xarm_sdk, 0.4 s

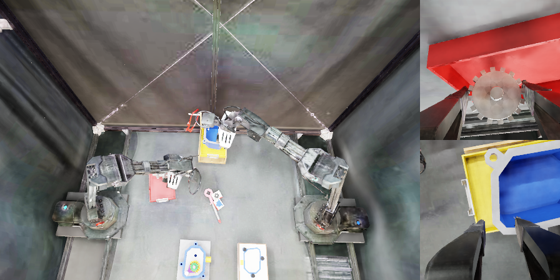R 285 -24 219, 6 35 -94, 99 -17 1, 24. L 180 218 37, 6 53 -85, -99 11 0, 45. Camera -167 16 1135, 44 0 -90, 2 -100 1
right.set_servo_cartesian([285.2, -24.2, 218.6, 179.6, -20.6, 80.6])
right.set_gripper_position(274)
left.set_servo_cartesian([179.5, 217.7, 36.7, -179.7, 32.0, -96.0])
left.set_gripper_position(523)

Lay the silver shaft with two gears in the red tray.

right.set_servo_cartesian([285.2, -24.2, 218.5, 179.7, -20.6, 80.6])
right.set_gripper_position(275)
left.set_servo_cartesian([178.0, 221.3, 32.5, -180.0, 32.4, -96.1])
left.set_gripper_position(350)
